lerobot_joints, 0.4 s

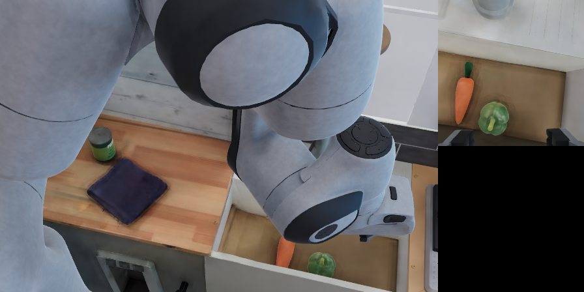R joints -68 30 8 -145 -15 180 -12, 264 -375 171, 12 -6 -99, 18 -98 8, 61. Camera -229 -294 949, 62 16 -77, 25 -97 0
{"j1.pos": -67.7, "j2.pos": 29.8, "j3.pos": 8.0, "j4.pos": -144.6, "j5.pos": -15.0, "j6.pos": 180.4, "j7.pos": -11.8, "grip.pos": 78}

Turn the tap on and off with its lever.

{"j1.pos": -95.9, "j2.pos": 28.6, "j3.pos": 31.8, "j4.pos": -143.5, "j5.pos": -20.6, "j6.pos": 173.3, "j7.pos": -35.5, "grip.pos": 74}
